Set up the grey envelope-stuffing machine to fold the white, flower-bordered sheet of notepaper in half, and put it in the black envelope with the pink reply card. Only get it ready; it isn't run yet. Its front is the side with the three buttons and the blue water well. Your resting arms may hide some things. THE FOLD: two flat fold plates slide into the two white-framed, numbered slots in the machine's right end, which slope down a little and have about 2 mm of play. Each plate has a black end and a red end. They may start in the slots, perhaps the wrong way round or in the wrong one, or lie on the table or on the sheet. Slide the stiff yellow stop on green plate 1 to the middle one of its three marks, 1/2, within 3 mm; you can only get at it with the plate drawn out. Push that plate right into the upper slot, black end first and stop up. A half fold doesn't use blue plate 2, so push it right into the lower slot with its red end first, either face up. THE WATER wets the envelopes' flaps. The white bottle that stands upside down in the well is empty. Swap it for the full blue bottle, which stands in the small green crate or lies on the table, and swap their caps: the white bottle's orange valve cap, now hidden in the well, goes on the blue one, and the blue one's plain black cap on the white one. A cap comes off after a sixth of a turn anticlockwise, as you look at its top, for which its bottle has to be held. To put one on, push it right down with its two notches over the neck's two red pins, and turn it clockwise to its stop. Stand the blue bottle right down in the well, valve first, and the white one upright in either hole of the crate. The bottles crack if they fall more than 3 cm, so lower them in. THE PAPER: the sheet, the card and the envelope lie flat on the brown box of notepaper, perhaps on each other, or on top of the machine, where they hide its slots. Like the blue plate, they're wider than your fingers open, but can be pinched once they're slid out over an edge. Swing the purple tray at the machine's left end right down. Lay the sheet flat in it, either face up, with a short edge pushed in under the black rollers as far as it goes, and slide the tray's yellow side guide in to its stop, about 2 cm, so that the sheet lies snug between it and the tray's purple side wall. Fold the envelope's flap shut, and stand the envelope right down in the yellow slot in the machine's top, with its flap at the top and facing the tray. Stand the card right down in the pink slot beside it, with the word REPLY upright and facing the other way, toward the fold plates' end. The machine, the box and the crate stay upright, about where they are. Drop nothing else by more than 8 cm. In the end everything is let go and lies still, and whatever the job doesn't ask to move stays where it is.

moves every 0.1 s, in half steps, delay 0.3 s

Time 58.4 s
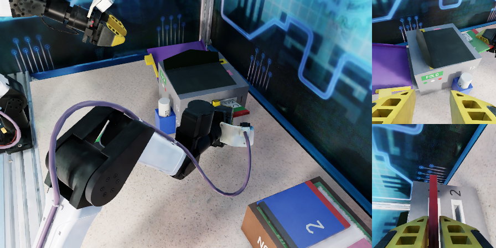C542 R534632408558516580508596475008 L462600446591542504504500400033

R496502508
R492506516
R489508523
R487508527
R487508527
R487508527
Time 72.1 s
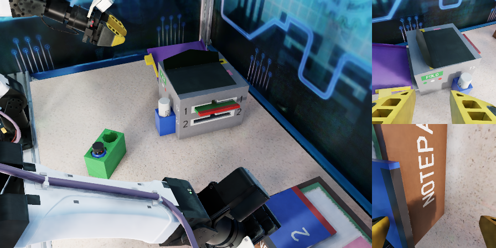C542 R535644323553582523425557467091 L462600446591542504504500400033

R566462529507500485500
R593458539509500481500
R613458549511500475500
R618468553514500468500
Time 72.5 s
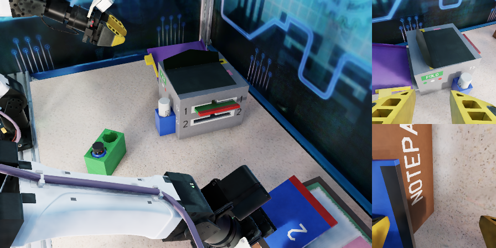C542 R532644322545587519421549465091 L462600446591542504504500400033

R619472551516500461500
R614466550521500455500
R500500500500500500500
R500500500500500500500
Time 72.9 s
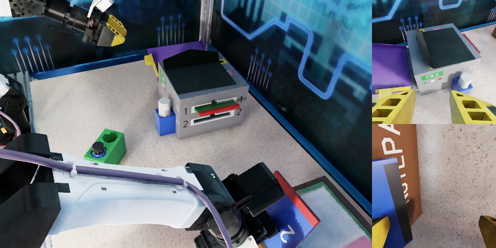C542 R532649322534593515415537462090 L462600446591542504504500400033

R502492499
R525482511505500486500
R555470524511500475500
R567466530514500468500
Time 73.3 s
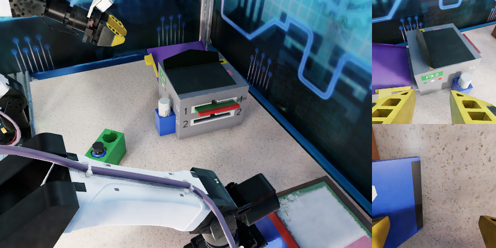C542 R522656317519598508411521460090 L462600446591542504504500400033

R571466532515500467500
R572466531515500467500
R572466531515500467500
R552476524511500475500
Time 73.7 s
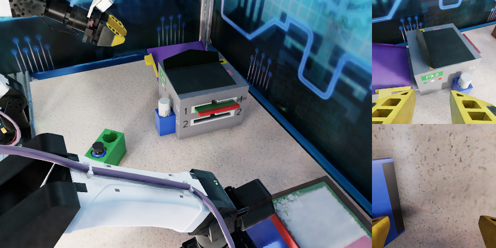C542 R520656316515599507410517460090 L462600446591542504504500400033

R515494507502500493500
R493502498498500504500
R496500498
R504500502
R516498508504500492500
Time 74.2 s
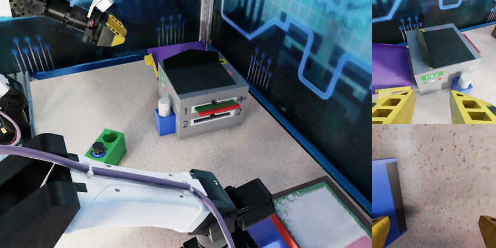C542 R520656316515599506410516460090 L462600446591542504504500400033

R523496511505500489500
R523496511505500489500
R523496511505500489500
R523496511505500489500
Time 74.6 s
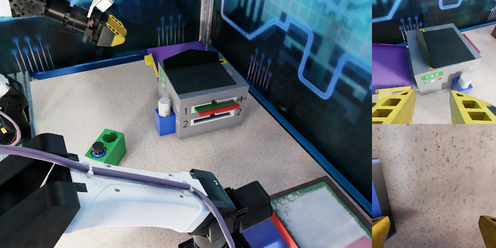C542 R518657315511599505409512459090 L462600446591542504504500400033

R523496511506500491500
R519496509504500492500
R513498508504500495500
R508498504
R504500502
hold
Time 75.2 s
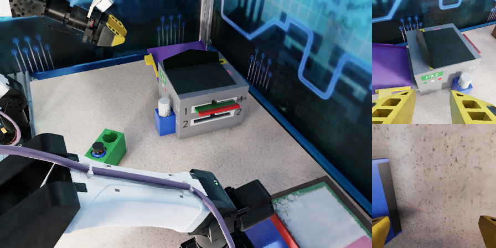C542 R520656316515599506410516460090 L462600446591542504504500400033

hold
hold
hold
R500470500500502500500
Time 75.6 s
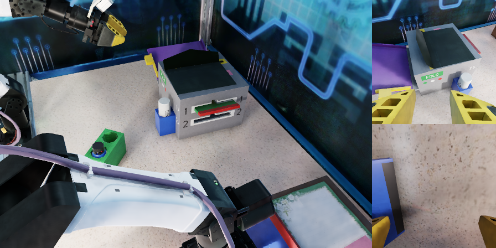C542 R520656317515599507410517460090 L462600446591542504504500400033

R501440502500502497500
R504406502502504496494
R501384502501506494494
R493372498502508496491
R485370493500508497495
R481380491498508501493
R476388491497508502500
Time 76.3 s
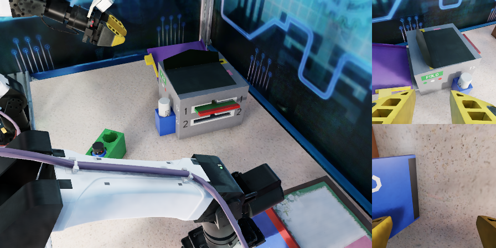C542 R524643318520598509410521461083 L462600446591542504504500400033

R472424488498506504500
R469456488496504505500
R469480488495504506500
R477482492
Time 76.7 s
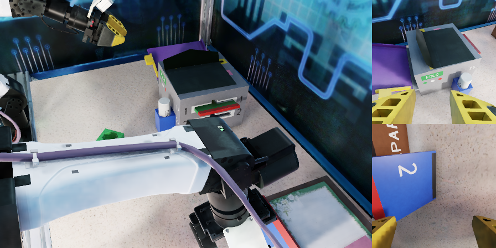C542 R526627319523597510410525464076 L462600446591542504504500400033

R505480504
R529478516
R553482525
R564504530
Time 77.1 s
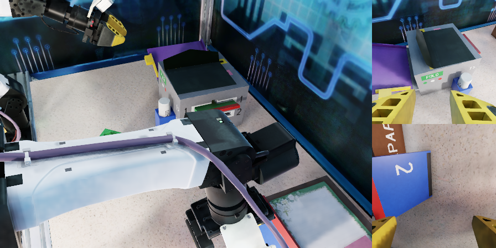C542 R524626318519598508409521465076 L462600446591542504504500400033

R564520530493500508500
R563518528493500508500
R560512528495500506500
R556510526495500506500
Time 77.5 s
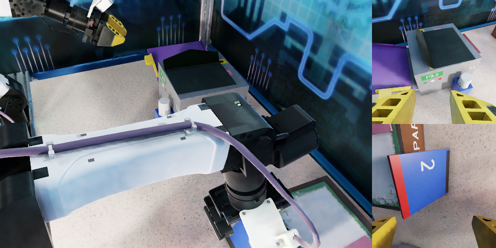C542 R534623323523597510410525465076 L462600446591542504504500400033

R531512515495500506500
R508518504493500508500
R489518495494500509500
R490516497493500508500
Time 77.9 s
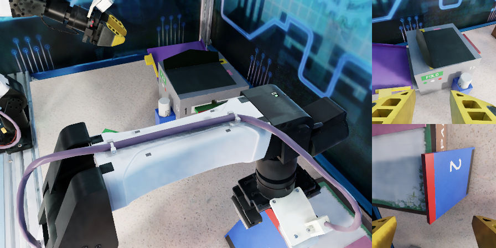C542 R546622328524596511410526466076 L462600446591542504504500400033

R494514499495500506500
R494514499495500506500
R497514500495500504500
R500512500
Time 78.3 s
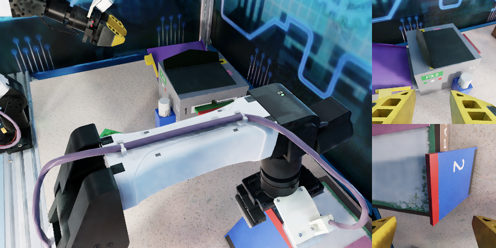C542 R545623328522597510409524465076 L462600446591542504504500400033

R502506499
R500504497
R502504496
hold
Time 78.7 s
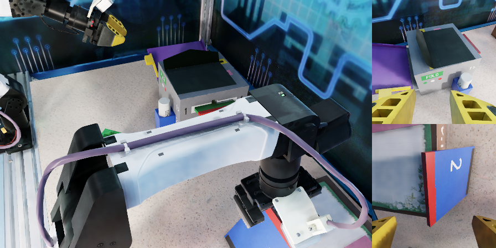C542 R544624328520598509409522464076 L462600446591542504504500400033

hold
hold
hold
hold
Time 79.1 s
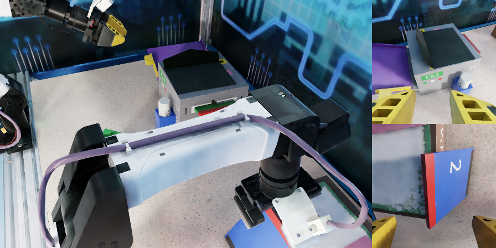C542 R545624328520598508409522465076 L462600446591542504504500400033

R500516500
R500530500
R498544501
R504540502
R509532506504500492500
R513524508506500488500
R513520508508500487500
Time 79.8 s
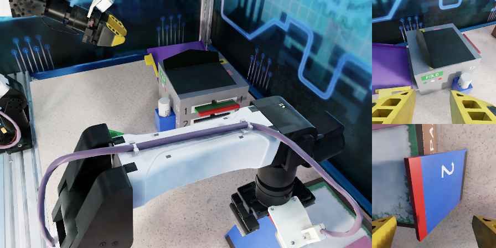C542 R542633327515599505408516464076 L462600446591542504504500400033

R513518508508500487500
R514498509508500487500
R513488508508500487500
R509486506505500489500
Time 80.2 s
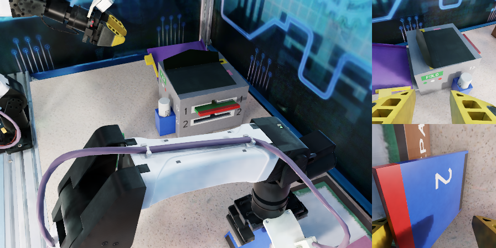C542 R542641327514599505408515464076 L462600446591542504504500400033

R505486504504500492500
R497482500504500492487
R490476497504500492487
R481470494504500495485
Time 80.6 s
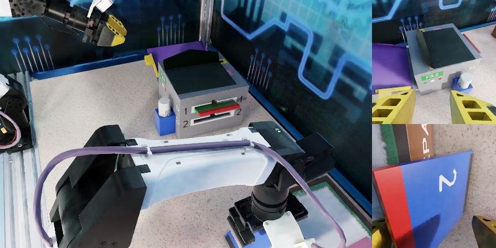C542 R543641327516598506408517464076 L462600446591542504504500400033

R473466490503500498491
R467462489503500498486
R463458487503500498490
R461458487502500499486
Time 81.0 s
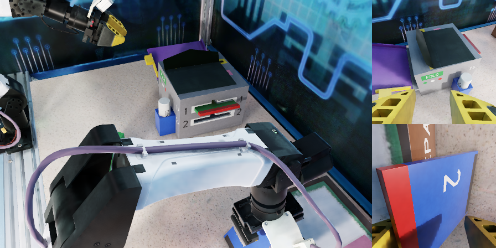C542 R543641327519598507408520465056 L462600446591542504504500400033

R458462486500500500490
R454468484500500503489
R451474484499500506494
R461476487
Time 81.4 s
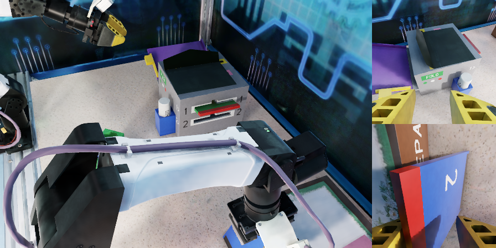C542 R539638325519598507408520465038 L462600446591542504504500400033

R463478487500500503495
R465480489500498503495
R463480487
R471478491
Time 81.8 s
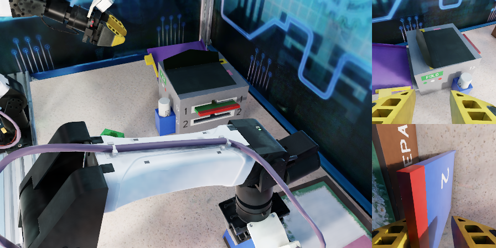C542 R535637324516598506408517465031 L462600446591542504504500400033

R473480490501500502500
R474484492
R470488490
R474486492501500502500
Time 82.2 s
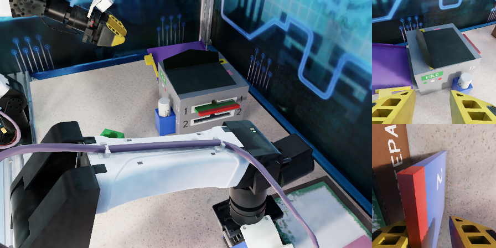C542 R532638323515599505408516465028 L462600446591542504504500400033

R482478496
R489474498
R489474498
R489474498
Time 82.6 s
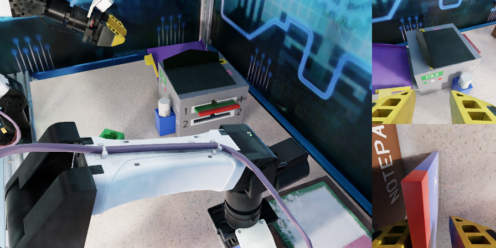C542 R530639322512599504407513465028 L462600446591542504504500400033

R489476498
R489478498
R490486500
R493498500
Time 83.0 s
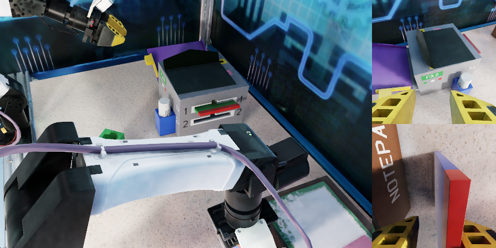C542 R530638322514599504407514465028 L462600446591542504504500400033

R496506501
R498506501
R498506501
R498506501
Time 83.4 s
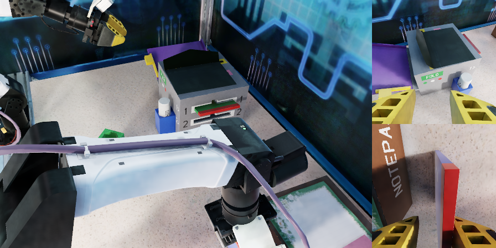C542 R529635321515599505408515465028 L462600446591542504504500400033

R500506503
R500504503
R501504502
hold
hold
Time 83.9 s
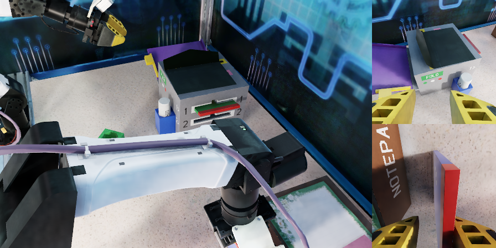C542 R528636321514599505408515465028 L462600446591542504504500400033

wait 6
R503502500500500500472
R503502500500500500472
R501502502500500500489
R503502500500500500493
R503502500500500500493
R503502500500500500493
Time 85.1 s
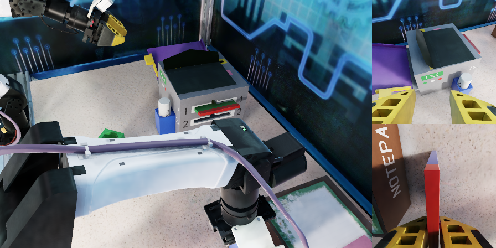C542 R528636321514599505408515465008 L462600446591542504504500400033

R497474502
R494446505
R489420505
R489402508
R485430503
R480462497
R461474518506496501493
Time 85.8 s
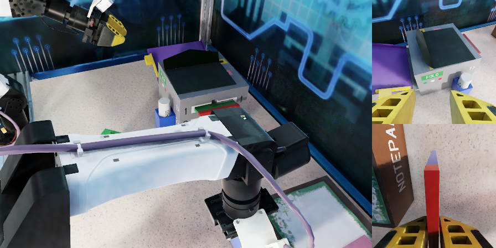C542 R529627322516599506408517465008 L462600446591542504504500400033

R449462545517492493493
R429442582533484481493
R419416606548480467493
R425396624565474453493
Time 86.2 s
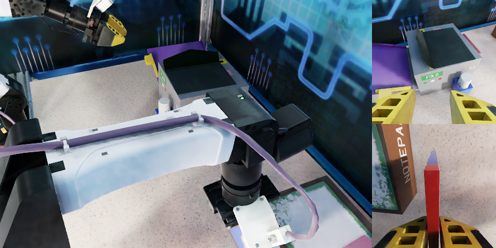C542 R525625324513599506408515463008 L462600446591542504504500400033

R434394637575470447493
R444402640585462443493 L488506474485492493500
R449404644592454440493 L474512447472484488500
R453402639599446435493 L466522403442474475509
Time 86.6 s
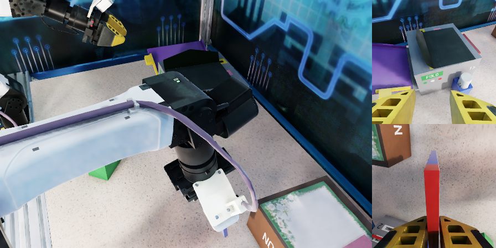C542 R509617340523593529417534455008 L462600446591542504504500400033

R456390634605440430493 L469522384421464464509
R460388621606434425493 L490522381396458457511
R459388610607430419493 L509518394381452456506
R463398594602430416493 L529504407370448454508
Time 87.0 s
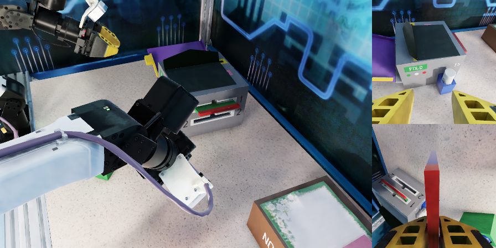C542 R497617356527572564436563456008 L457605429593537499507480402041

R464402583601430414493 L538494413363448454505
R475420578595434416493 L552484412358452455500
R484446569587438419493 L557476409355458455500
R485444548571452431493 L554464421370464454500
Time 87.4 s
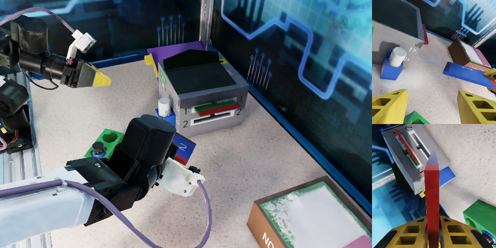C542 R491619367517540590462587469008 L458613404597524493512432428051

R489428525559466439493 L544454435384470456500
R488406511551478448493 L528432474413476459500
R491394504541488455493 L518426494439482468500
R494410502533492464493 L509440508462488476500
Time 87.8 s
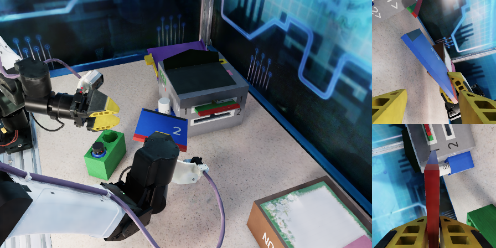C542 R489626376501518598480596482008 L466622386599514498513404474051

R497430500526496471493 L504462505479492485500
R497436500523496473493 L504476502488496491500
R499442498521498477493 L503484500492496493500
R502452499516498481493 L503490498495498496500
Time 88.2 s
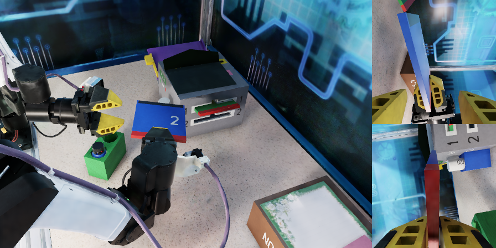C542 R488620376498509600490599491008 L468614385600502502502400497051

R502460499512500486493 L502496496
R502470499508500491493 L502502496
R503476500506502495493 L500504497
R503486500 L500504497
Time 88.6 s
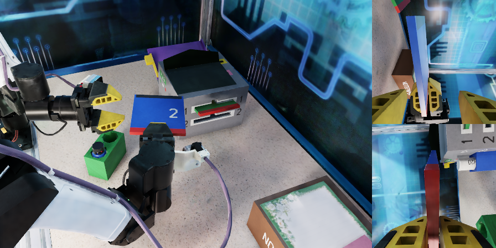C542 R488615376497503600497600497008 L468612386600499504499400501051

R504494502
R504500502
R504500502
R504500502
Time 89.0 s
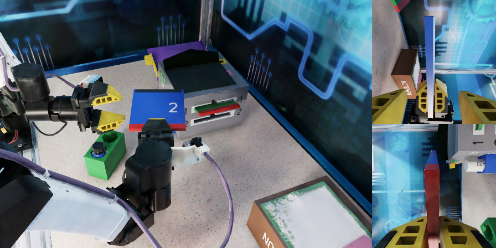C542 R488613376497500600500600500008 L468612385600499504499400501051

R504500502
R504500502
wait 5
L514504502
L528504504
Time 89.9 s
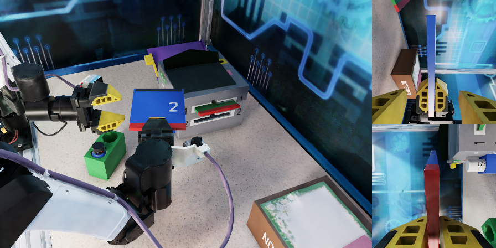C542 R488612376497500600500600500008 L468612385600499504499400501051

L539506506
L545504507
L544500502500502497500
L543496501
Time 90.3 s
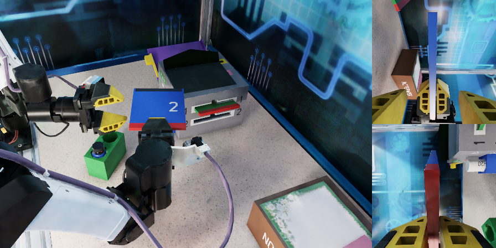C542 R488612376497500600500600500008 L471613386600500506500400501051

L529492499498504494500
L514486499498506494500
L506482498497506492500
L503482498497506492500
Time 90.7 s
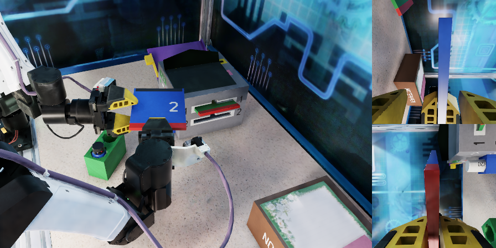C542 R488612376497500600500600500008 L478615387600502507503400499051

L503482500497504492500
L503482500497504492500
L503484500498502494460
L501490502499502496460
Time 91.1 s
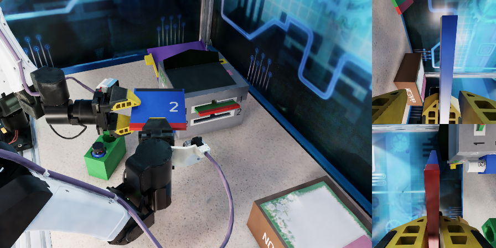C542 R488612376497500600500600500008 L478615386600502506502400499051

L500494500500502497467
L500498500500500500487
L500502500501500502492
L498502501501500502492
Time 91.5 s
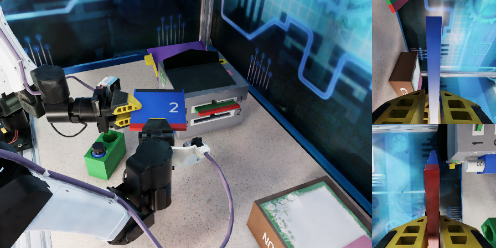C542 R488613376497500600500600500008 L479613386600499505499400501008

L498502501501500502493
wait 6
R500498500500498500540
R500498500500498500540
R498500501500498497533
R497504500499500498507 L498494501
R499506498 L498492501
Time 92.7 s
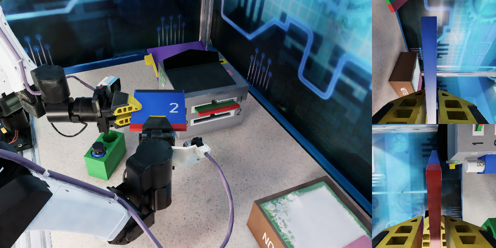C542 R489612376497500600499600500045 L479614386600500504500400500008

R499506498 L498492501
R499506498 L500494500
R497506500 L500496500
R497506500 L500496500
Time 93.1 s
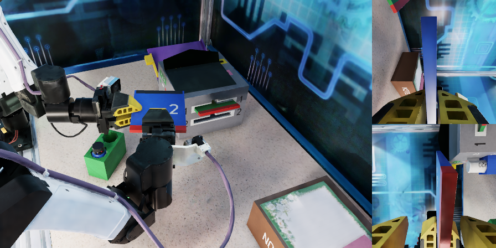C542 R489612376497500600500600500051 L479614386600501504501400500008

R499506498
R503506480498516501500
R506508461498534501500
R511508440500552503500
R516508431501564502500
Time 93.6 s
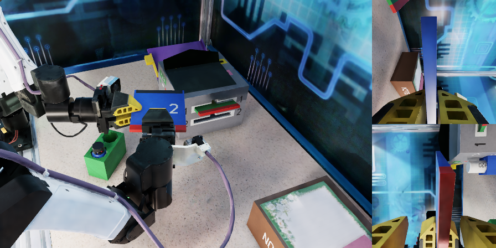C542 R489612376498500600500600500051 L479614386600501504501400500008

R522510435500568503500
R527518436499568506500
R529522454496550508500
R528528470493534508500
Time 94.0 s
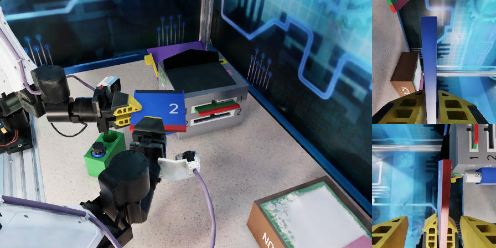C542 R488610366523497597503600503051 L479614386600501504501400500008

R522530486492520509500
R510532493492510509500
R502528496493506508500 L500500500526498501493
R499526498495504506500 L500500500551498502493
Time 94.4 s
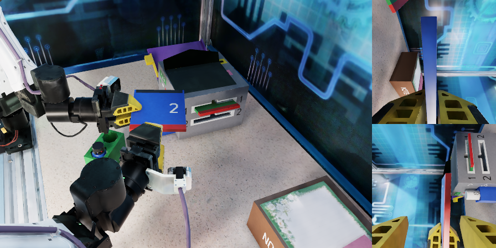C542 R491609361541496591503600503051 L479613386600500504500400500008

R498522497495502506500 L500502500591498505493
R499518498 L500502500621498506493
R500510500 L500502500642496508493
L500502500652496508493
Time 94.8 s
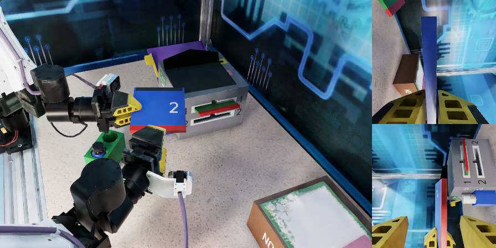C542 R492611361544498590502600501051 L479613386600499504500402482008

L500504500658496509493
L500504500659496510493
L500504500661496511493
L500504500661496511493
